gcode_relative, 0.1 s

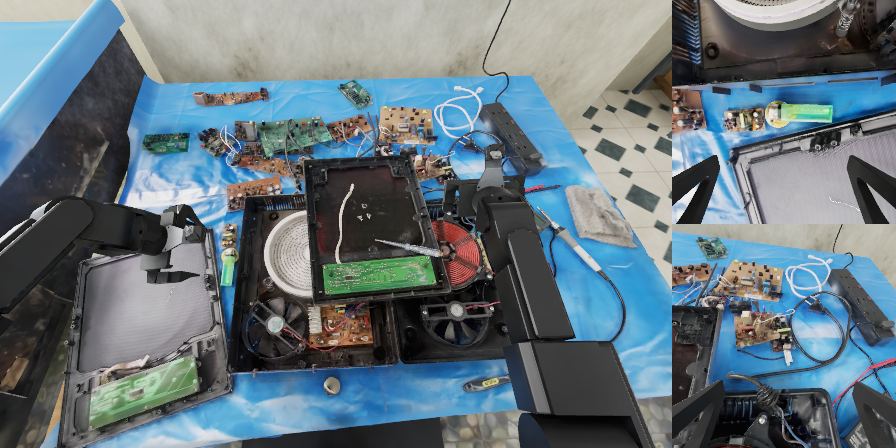R 609 -271 165, 85 -10 -52, -3 -99 14, 99. L 478 310 111, 21 -37 -91, -98 -2 -22, 99. Base. Camera 218 26 673, 50 -1 -87, 0 -100 0

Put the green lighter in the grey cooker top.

T2 G91 G1 X-3.0 Y-3.9 Z-13.2 A0.5 B1.2 C-0.9 S99.4
